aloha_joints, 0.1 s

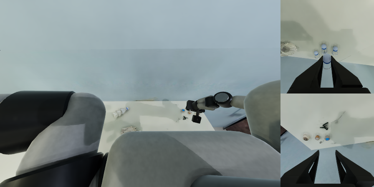R joints -28 90 -54 -125 -73 -19 -38, 403 -323 134, 36 -10 -93, 27 96 0, 47. L joints -12 109 -57 -121 -81 0 -14, 303 443 98, 40 14 -91, -34 94 0, 21. Torso joints 680. Base. Camera 63 58 655, 70 1 -71, 0 -100 -1
[-0.201, 1.905, -0.991, -2.119, -1.405, 0.004, -0.252, 0.24, -0.487, 1.571, -0.937, -2.176, -1.271, -0.329, -0.663, 0.52, 0.680, 0.000, 0.000, 0.000]

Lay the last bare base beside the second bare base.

[-0.123, 1.837, -0.978, -1.967, -1.410, 0.045, -0.188, 0.19, -0.487, 1.571, -0.937, -2.176, -1.271, -0.329, -0.663, 0.54, 0.680, 0.000, 0.000, 0.000]
